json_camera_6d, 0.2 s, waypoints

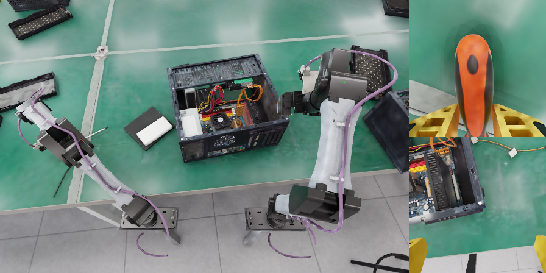R 295 -88 708, 2 5 100, 100 -1 -2, 93. L -571 29 982, 6 52 85, -51 -71 48, 25. Camera 876, -3 -50 -86
{"right": {"position": [0.295, -0.088, 0.708], "rotation": [-0.007, -0.999, 0.046, 1.000, -0.008, -0.020], "gripper": 0.093}, "left": {"position": [-0.571, 0.029, 0.982], "rotation": [-0.856, 0.467, -0.224, -0.514, -0.714, 0.476], "gripper": 0.025}}

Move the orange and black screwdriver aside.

{"right": {"position": [0.295, -0.088, 0.708], "rotation": [-0.007, -0.999, 0.046, 1.000, -0.008, -0.020], "gripper": 0.093}, "left": {"position": [-0.572, 0.024, 0.984], "rotation": [-0.842, 0.481, -0.246, -0.539, -0.716, 0.444], "gripper": 0.000}}
